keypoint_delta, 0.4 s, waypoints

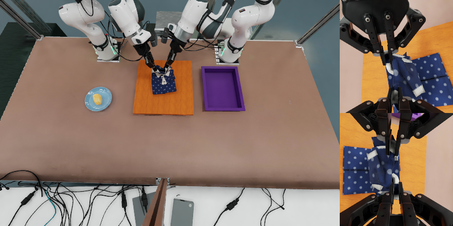R -93 679 515, 40 85 -33, 7 -39 -92, 12. L -18 668 532, -44 85 -29, 8 36 93, 12. Camera 932, 0 95 32, 100 0 0

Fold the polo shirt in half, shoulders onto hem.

R484539573498472434497472461 L521548558508474427511472454
